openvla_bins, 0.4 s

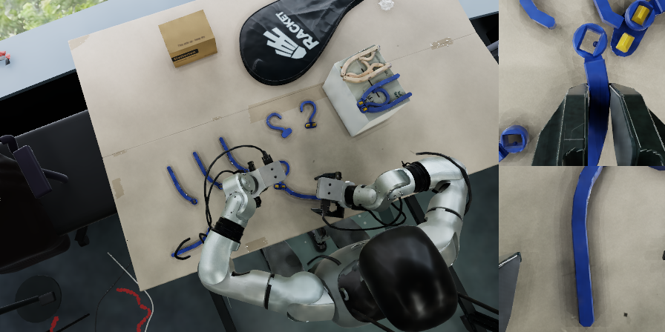R 177 75 896, -63 4 77, 16 -97 18, 76. L 41 46 911, 40 0 91, 39 91 -17, 10. Camera 942, 0 -18 -98

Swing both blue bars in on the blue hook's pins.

131 128 128 127 129 124 237 128 128 128 128 128 128 0
